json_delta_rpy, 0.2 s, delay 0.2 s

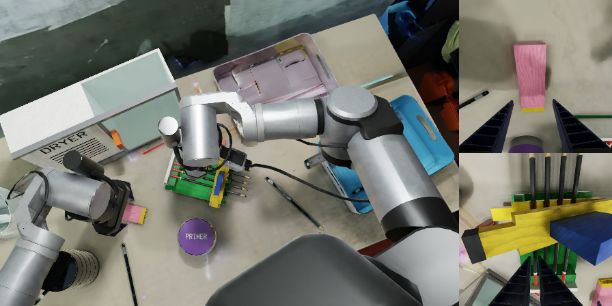R 392 -61 53, 1 0 -100, -67 74 -1, 13. L 384 154 38, -4 -5 -100, 71 -70 0, 60. Camera 172 -11 982, 21 -13 -97, -53 -85 0

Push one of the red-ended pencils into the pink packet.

{"right": {"position": {"x": 0.2, "y": 0.0, "z": 0.1}, "rotation": {"roll": 0.0, "pitch": 0.0, "yaw": -0.2}, "grip": 0.00}, "left": {"position": {"x": -0.7, "y": 0.1, "z": -4.6}}}
